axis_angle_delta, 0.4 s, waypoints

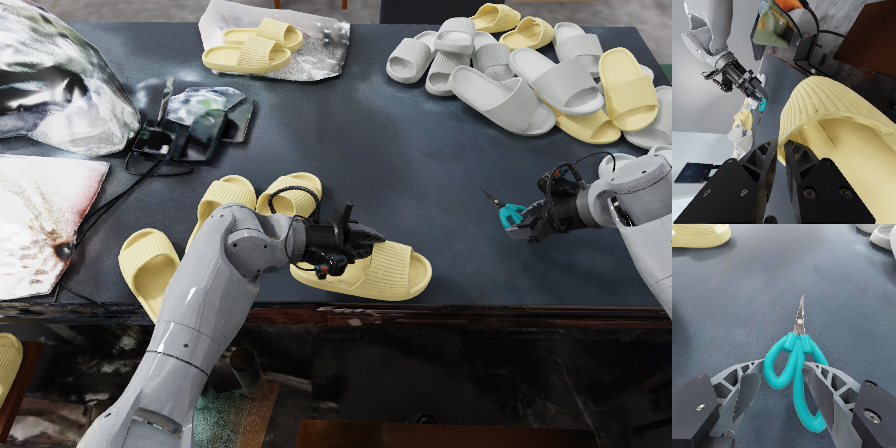R 502 -486 58, 51 28 -82, 48 -88 0, 47. L 510 -188 112, 0 -90 -44, -30 42 -86, 5. Camera 107 11 771, 57 -17 -81, -29 -96 0

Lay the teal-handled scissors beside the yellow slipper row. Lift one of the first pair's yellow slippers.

right position: -1.1 11.5 9.3; rotation: -0.31 -0.07 0.95 21.8; gripper: 0.1
left position: 3.9 6.0 3.7; rotation: -0.11 -0.11 0.99 14.9; gripper: 0.0
